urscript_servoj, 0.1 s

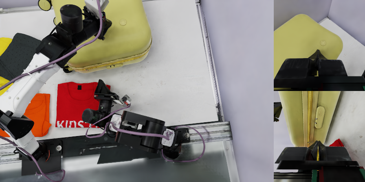R joints 69 112 40 38 80 111, 282 -16 83, 97 -21 -9, -13 -18 -98, 0. L joints -39 120 118 -20 5 -1, 465 -92 275, 66 -65 -37, -68 -73 5, 0. Camera 66 -159 885, 20 -2 -98, -10 -100 0
servoj([1.1980, 1.9504, 0.6919, 0.6719, 1.3931, 1.9448]) # right
rq_move(255) # right
servoj([-0.6877, 2.0915, 2.0562, -0.3440, 0.0918, -0.0259]) # left
rq_move(255) # left

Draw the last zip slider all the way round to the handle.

servoj([1.2351, 2.0000, 0.8597, 0.7323, 1.3953, 1.9374]) # right
servoj([-0.6837, 2.0842, 1.9775, -0.2895, 0.0112, -0.0022]) # left
